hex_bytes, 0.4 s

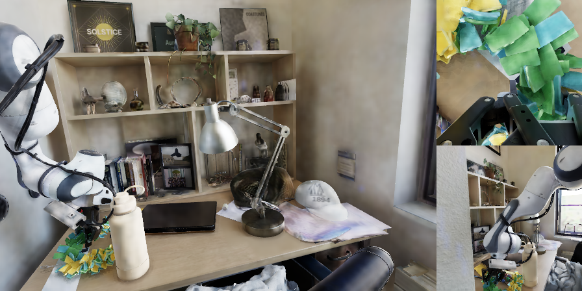R -517 449 700, -29 95 7, -87 -30 39, 42. Camera 490, -1 19 98, 100 7 0

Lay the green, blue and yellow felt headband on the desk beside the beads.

77E7CD8197E77A3A27F20
